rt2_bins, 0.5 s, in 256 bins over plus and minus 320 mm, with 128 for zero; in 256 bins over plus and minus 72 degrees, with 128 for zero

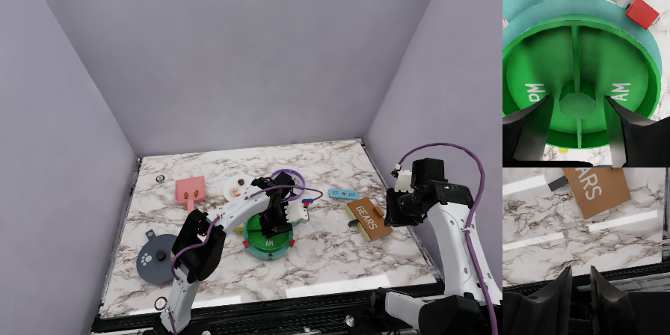R 220 -372 204, 41 -8 -91, -17 -98 0, 20. L 296 -13 75, -2 -25 -97, -100 4 1, 55. Camera -100 73 882, 65 -4 -76, -9 -100 -2

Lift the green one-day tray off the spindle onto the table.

0 128 128 128 128 128 128 205 128 128 128 128 128 128 120
